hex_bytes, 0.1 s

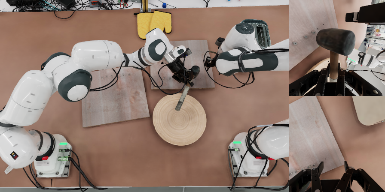R 367 924 498, 0 100 1, 93 0 -37, 66. L 222 915 413, 60 58 -54, 57 -79 -21, 26. Camera 1034, -3 93 35, 100 3 0

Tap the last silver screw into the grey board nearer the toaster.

8008008048008008004157FC7FF7F8800800800FF5
